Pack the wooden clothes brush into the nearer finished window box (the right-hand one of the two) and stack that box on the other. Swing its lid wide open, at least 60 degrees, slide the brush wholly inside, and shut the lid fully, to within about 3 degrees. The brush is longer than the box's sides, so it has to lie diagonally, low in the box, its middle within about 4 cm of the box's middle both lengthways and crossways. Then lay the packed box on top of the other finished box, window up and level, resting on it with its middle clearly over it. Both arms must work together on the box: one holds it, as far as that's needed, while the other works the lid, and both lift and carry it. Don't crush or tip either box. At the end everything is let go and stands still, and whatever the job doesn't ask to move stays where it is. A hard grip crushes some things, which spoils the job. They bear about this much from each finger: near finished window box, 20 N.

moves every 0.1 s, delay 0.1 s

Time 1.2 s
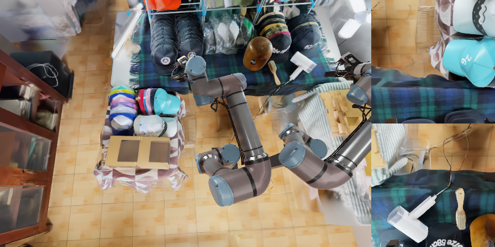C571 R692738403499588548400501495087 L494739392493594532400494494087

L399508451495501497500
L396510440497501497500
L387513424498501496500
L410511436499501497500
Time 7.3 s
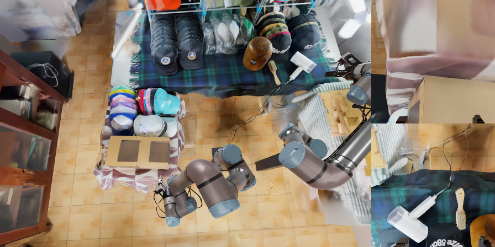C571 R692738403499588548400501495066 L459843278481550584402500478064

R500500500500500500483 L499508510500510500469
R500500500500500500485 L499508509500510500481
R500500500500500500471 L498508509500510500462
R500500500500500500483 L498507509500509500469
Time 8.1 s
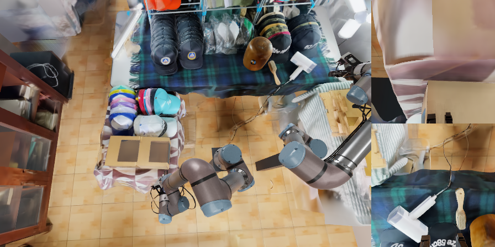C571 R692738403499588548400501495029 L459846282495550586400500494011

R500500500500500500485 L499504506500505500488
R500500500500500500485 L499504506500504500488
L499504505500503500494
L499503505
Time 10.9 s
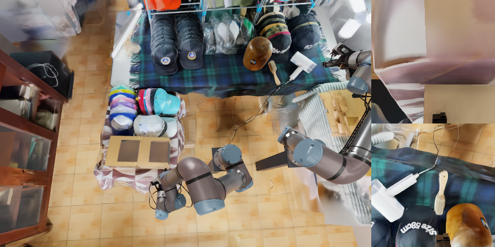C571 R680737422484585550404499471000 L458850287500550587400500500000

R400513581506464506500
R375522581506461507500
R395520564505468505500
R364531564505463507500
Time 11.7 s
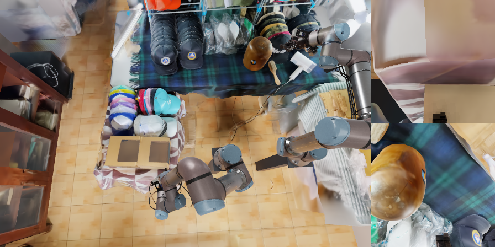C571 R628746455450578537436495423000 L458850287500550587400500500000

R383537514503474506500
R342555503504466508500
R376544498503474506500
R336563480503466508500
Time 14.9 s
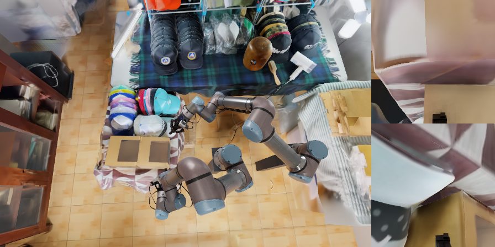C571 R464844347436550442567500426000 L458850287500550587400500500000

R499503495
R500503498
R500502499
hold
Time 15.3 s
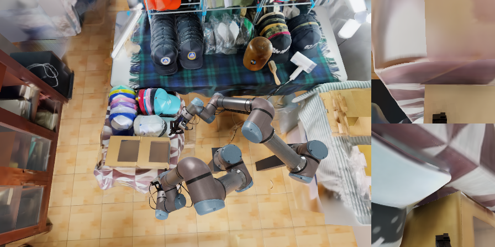C571 R464845345437550441568500427000 L458850287500550587400500500000

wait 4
R498501498
R496503496
R494505495
R493505493
R494504494
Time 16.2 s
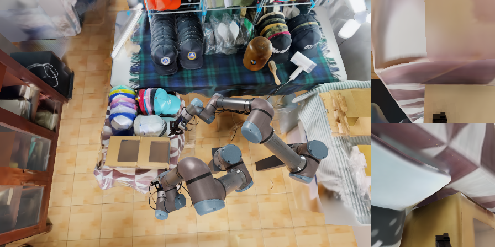C571 R463846344437551441568500427000 L458850287500550587400500500000

R495504494
R495504495
R495504495
R495504495
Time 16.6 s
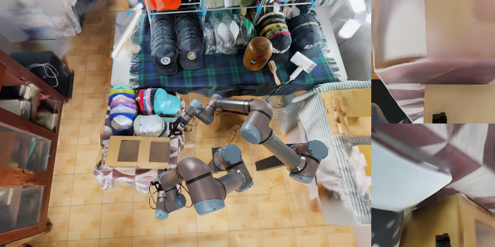C571 R462847343437551441568500427000 L458850287500550587400500500000

R496504495
R496503496
R496503496
R497503496
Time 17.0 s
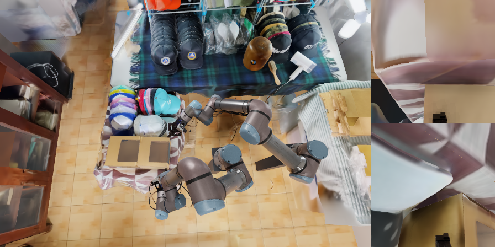C571 R461848342437551441568500427000 L458850287500550587400500500000

R497502496
R497502496
R498502497
R498502497
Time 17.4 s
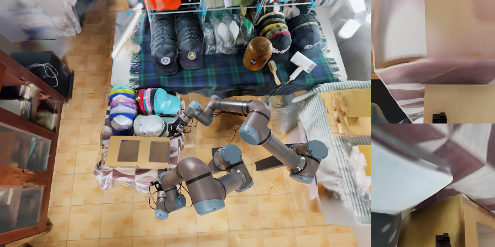C571 R460849341437551441568500427000 L458850287500550587400500500000

R498502497
R498502497
R498502496
R498501496
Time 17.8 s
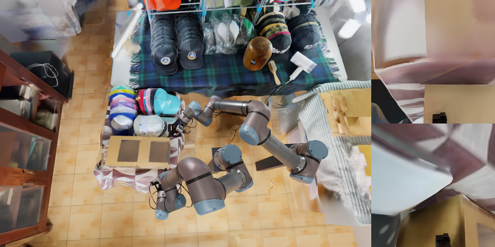C571 R460849340437551441568500427000 L458850287500550587400500500000

R498501496
R498501496
R498501497
R499501498
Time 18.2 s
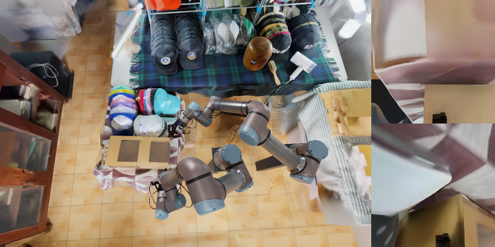C571 R459850339437551441568500427000 L458850287500550587400500500000

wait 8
R500500499 L500500501
hold
hold
hold
hold
hold
hold
hold
R500500499 L500500500
L500500501
hold
hold
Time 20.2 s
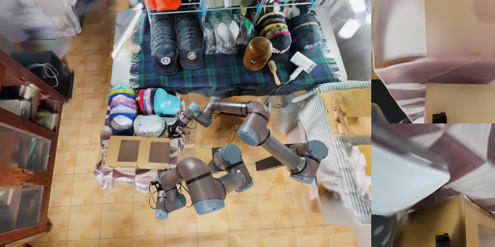C571 R459850339437550441568500427000 L458850287500550587400500500000

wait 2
R501500499 L502500500
R503500499 L503500500
R504500499 L504500500
R504499499 L505500500
R504498499 L505500500
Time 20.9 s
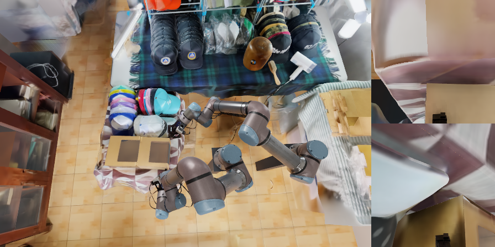C571 R460850339437551441568500427000 L458850288500550587400500500000

R504498499 L505500500
R503498499 L504500500
R503498499 L504500500
R503498499 L504500500
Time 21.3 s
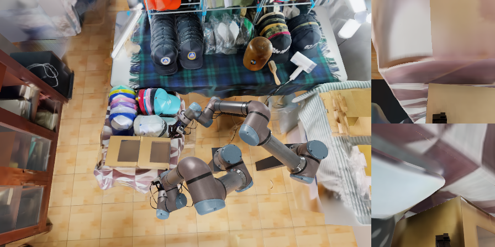C571 R460850339437551441568500427000 L459850288500550587400500500000

R504498499 L505500500
R504498499 L505500500
R504498499 L505500500
R504498499 L505499499
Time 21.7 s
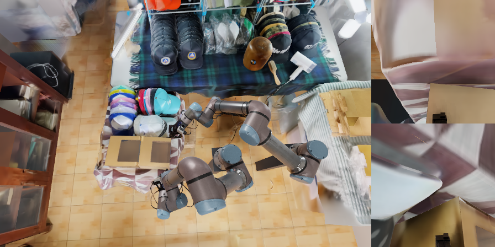C571 R461850339437551441568500427000 L460850288500550587400500500000

R504498499 L505500499
R503498499 L504500499
R502498499 L503500500
R501498499
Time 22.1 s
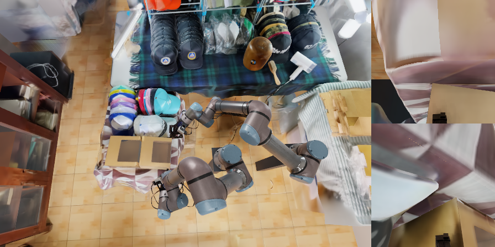C571 R462850339437551441568500427000 L461850288500550587400500500000

R500498499
R500498499
R500498499
R500497499
R500497499
R500497499
R502498499 L503500500
R504498499 L504500499
R505498499 L506500499
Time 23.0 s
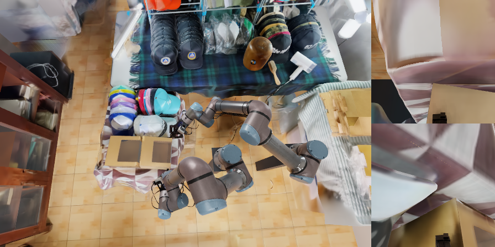C571 R463850339437551441568500427000 L462850288500550587400500500000

R506497499 L507500499
R506497499 L507499499
R506497500 L507499500
R504497500 L506499500
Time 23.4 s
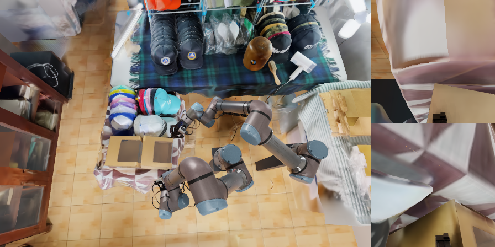C571 R464851339437551441568500427000 L463850288500550587400500500000

R504497500 L505500500
R503497500 L505500500
R504497499 L505500499
R504497499 L505500499
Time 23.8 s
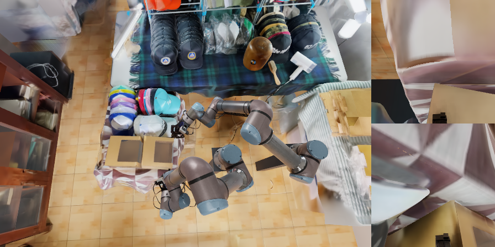C571 R465851339437551441568500427000 L464850288500550587400500500000

R504497499 L505500499
R503497500 L505500500
R503497500 L504500500
R503497500 L504500500
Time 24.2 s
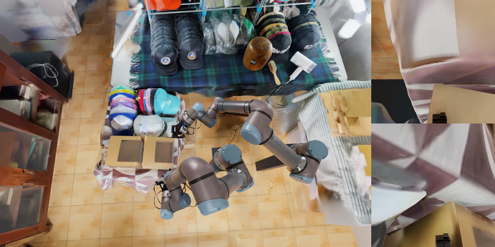C571 R466851339437551441568500427000 L465850288500550587400500500000

R503497500 L504499500
R504497499 L504499500
R503497499 L504499499
R503497499 L503500499
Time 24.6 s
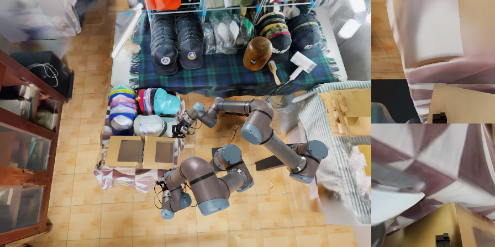C571 R467851339437551441568500427000 L466850288500550587400500500000

R501497499 L502500499
R501497500
R500497500
R500497500
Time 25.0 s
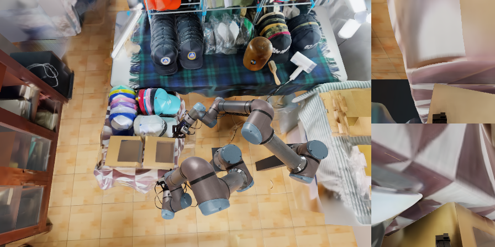C571 R468851339437551441568500427000 L467850288500550587400500500000

R500496500
R500497500
R499497500
R499497500 L501494497
R499497500 L500489495499501500500
R499497500 L500484493
R499497500 L499486493
R499497501 L498483494497501501500
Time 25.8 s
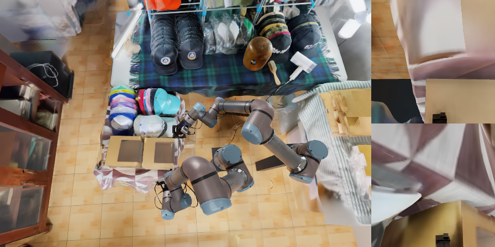C571 R468851338437551441568500427000 L467848287500550586400501500000

R499497501 L498482495496502501500
R499497502 L498479496495502501500
R500497502 L497477497495503500500
R500498501 L497476498495503500500
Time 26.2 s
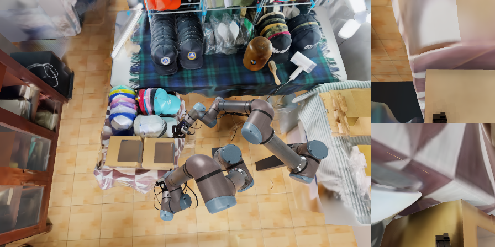C571 R468850339437551441568500427000 L467844286501553585400500501000

L497476498495503500500
L498480498496503500500
L498480498496503500500
R501501500 L498480499496503500500
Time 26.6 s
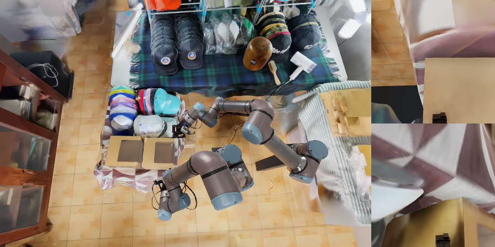C571 R467850339437550441568500427000 L466838286503556583400500504000

R500501500 L497478499495503500500
L497477499495503501500
L497476498495503501500
R500501500 L497475498495503501500
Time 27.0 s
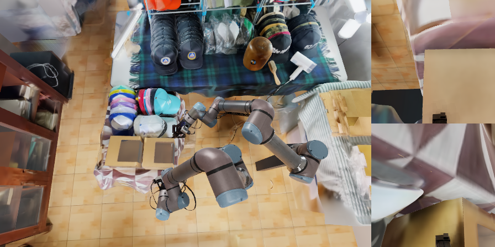C571 R468850339437550441568500427000 L466833285505559581400500506000

L498480498496502500500
L497482503496503500500
L496484508497503500500
R500501501 L496485512497504500500
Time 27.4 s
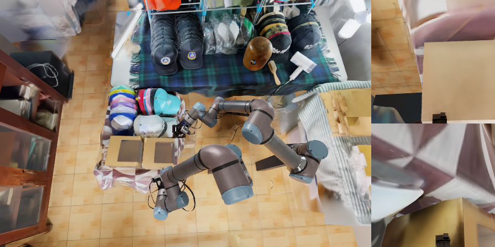C571 R468850339437550441568500427000 L465828285507562578400500509000

L496486514497504500500
L496487515498505500500
L496488513498504500500
L497491513499504500500
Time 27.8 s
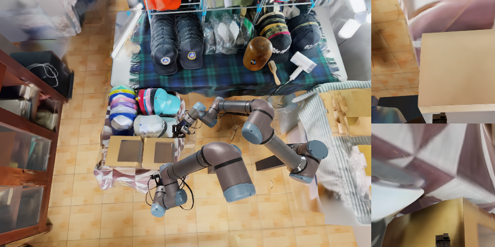C571 R467850339437550441568500427000 L464825289510563577401500512000

L497493512499503500500
L497495512
L497496511499503500500
L497497511
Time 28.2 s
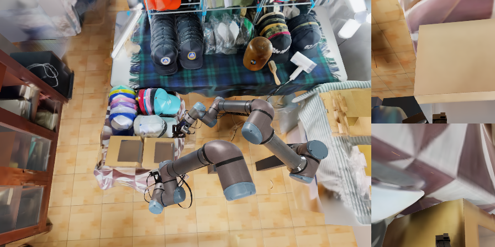C571 R468850339437550441568500427000 L464823292512564576401501515000

L498497510
L498497509500502501500
L499498508
L499498508
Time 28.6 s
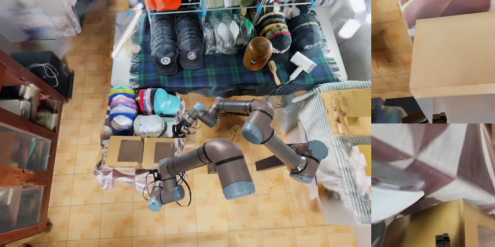C571 R468850339437550441568500427000 L463823294513564575401501517000

L499498507500502500500
L499498506
L499499505
L499499505
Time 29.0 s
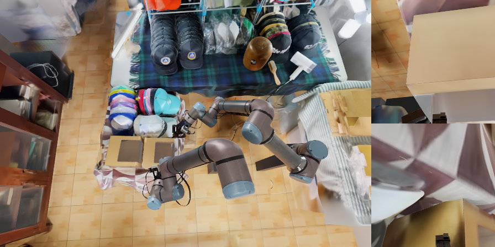C571 R468850339437550441568500427000 L463822296514564575402500518000

L498498504
L498498504
L498498504
L499498504500501500500
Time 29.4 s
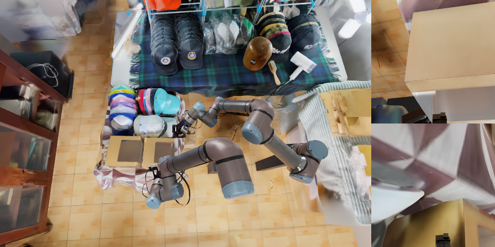C571 R468850339437550441568500427000 L463822297515564575402501518000

L499499504
L499499504
L499499503
L499499503500501500500
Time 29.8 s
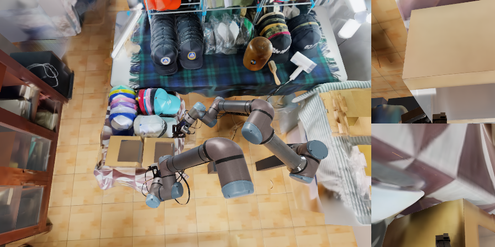C571 R468850339437550441568500427000 L462822298515564575402501519000

L499499503
L499499503
L499499502
L499499501
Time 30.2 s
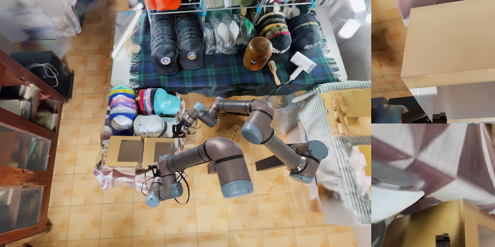C571 R468850339437550441568500427000 L462822299516564575402501520000

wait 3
R501500500 L499501506500502501500
L498502512500503501500
R502500500 L498504517500505500500
R502499501 L498506520500505500500
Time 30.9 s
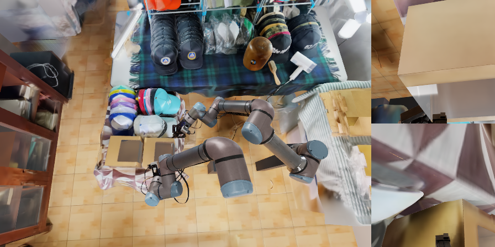C571 R468850339437550441568500427000 L462822300516564575402500521000

R502499501 L499507522500506499500
R502498501 L499508523500506499500
R501498501 L499507521500505500500
R501498501 L499507521500505500500
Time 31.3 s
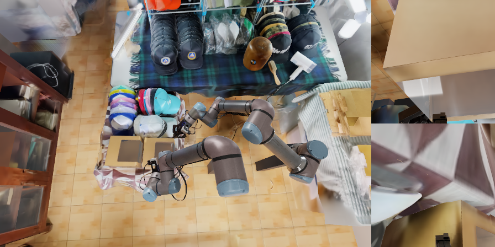C571 R468850339437551441568500427000 L461823305520564574403500526000

R501498501 L499507521500505500500
R501499501 L500507521500505499500
R502499501 L500507521500505499500
L500507519500505499500
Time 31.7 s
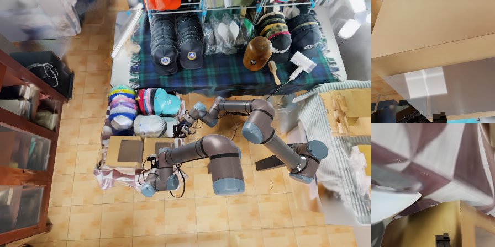C571 R469850339437550441568500427000 L461824310522565573405500530000

L500507518500504499500
L499506516500504500500
R501500500 L499506515500503500500
L499505513500503500500
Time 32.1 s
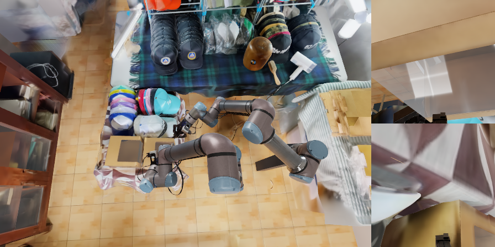C571 R469850339437550441568500427000 L460825315525564572406500533000

L500504510
R501500500 L500505509
R501500500 L500505508
R502500500 L500505508500502499500
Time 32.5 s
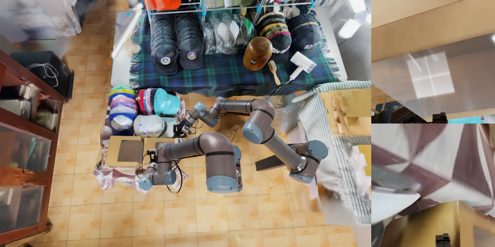C571 R469850339437550441568500427000 L460826318527565572406500535000

L501505507
L501505507
R502500500 L500504506
L500504506
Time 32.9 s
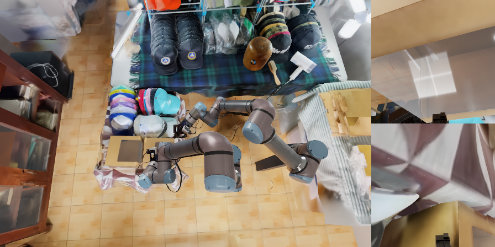C571 R470850339437550441568500427000 L460827319528564571407500536000

L500504505
L500503505
L501503504
R501500500 L501503503
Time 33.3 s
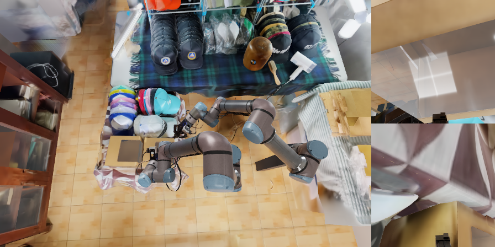C571 R470850339437550441568500427000 L460827321528564571407500537000

L501504503
L501504503
R501500499 L501504503
L501504503
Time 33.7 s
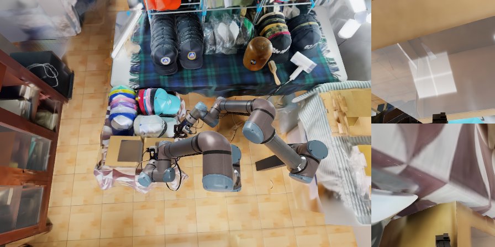C571 R470850339437550441568500427000 L460828321528564571407500537000

L501504503
L501504503
R501500499 L501504503
L501504503
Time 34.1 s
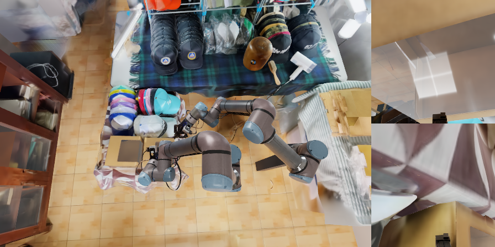C571 R470850339437550441568500427000 L459828322528564571407500537000

L501504503
L502503502
L502503501
L502502500
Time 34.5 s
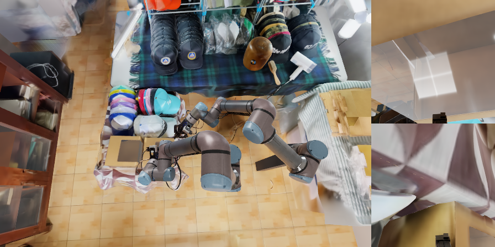C571 R471850339437550441568500427000 L459829323528564571407500537000

L502502500
L501502500
hold
hold
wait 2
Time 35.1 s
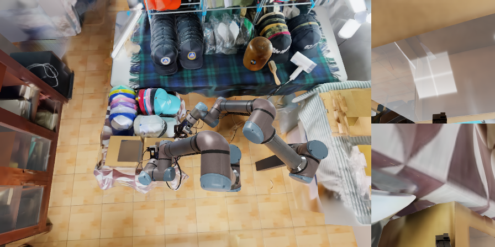C571 R471850339437550441568500427000 L460829323528564571407501537000

hold
hold
hold
hold
hold
L500500500
hold
hold
hold
hold
hold
L500501500
hold
hold
hold
hold
hold
hold
L500501500
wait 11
L500501500
hold
hold
hold
hold
hold
hold
R500500499
hold
hold
hold
hold
hold
hold
R500500499
hold
hold
hold
hold
R500500499
hold
hold
hold
hold
hold
R500500499
R500500498
hold
hold
hold
hold
R501500499
R502500499
R503500499
R504500499
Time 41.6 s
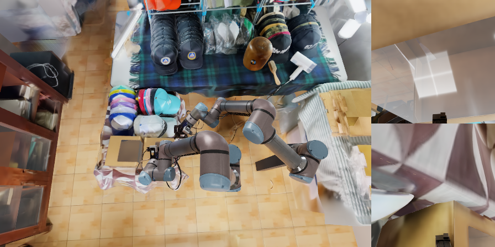C571 R471850338437551441568500427000 L460830323528564571407500537000

R504500499
R503500499
R503500499
hold
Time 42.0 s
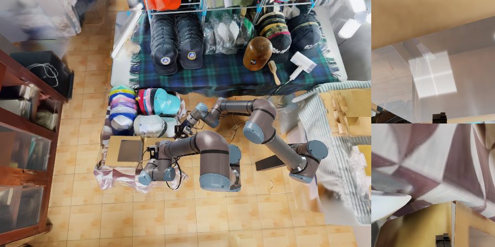C571 R472850338437551441568500427000 L460830323528564571407500537000

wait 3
R501500500
R502499500
R503499500
R504499500
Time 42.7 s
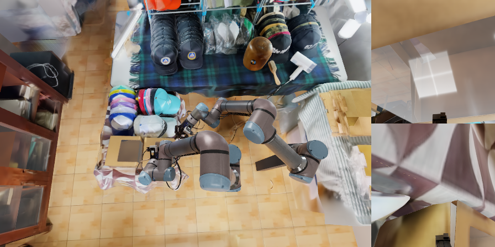C571 R472850338437551441568500427000 L460830323528564571407500537000

R504499500
R504499500
R503499500
R502499500
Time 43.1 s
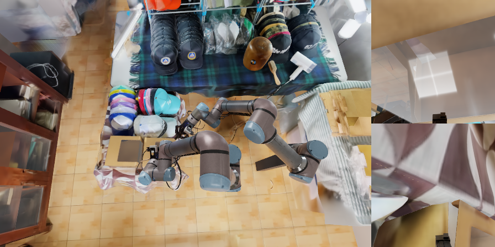C571 R473850338437551441568500427000 L460830323528564571407500537000

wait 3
R501499500
R502499500
R503499500
R504499500
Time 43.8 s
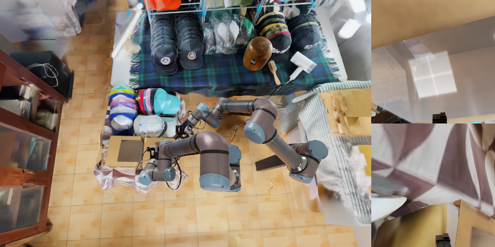C571 R474850338437551441568500427000 L460830323528564571407500537000

R504498500
R504498500
R504498500
R504498500
